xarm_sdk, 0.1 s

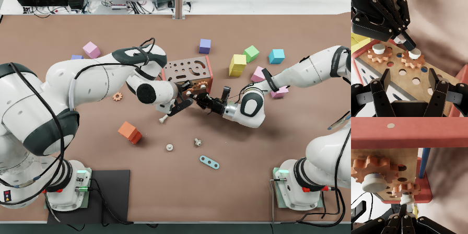R 376 -53 85, 42 90 -9, -13 -3 -99, 0. L 387 -14 135, 46 -40 -79, -27 79 -55, 67. Camera -87 27 1040, 35 0 -94, 0 -100 0
right.set_servo_cartesian([376.1, -53.3, 85.1, -95.0, 6.1, -25.4])
right.set_gripper_position(4)
left.set_servo_cartesian([387.2, -13.9, 135.2, -145.1, 14.5, -151.0])
left.set_gripper_position(648)

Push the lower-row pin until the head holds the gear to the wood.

right.set_servo_cartesian([381.4, -46.8, 84.3, -95.6, 7.4, -24.6])
right.set_gripper_position(0)
left.set_servo_cartesian([387.3, -14.1, 135.0, -145.1, 14.5, -151.0])
left.set_gripper_position(642)
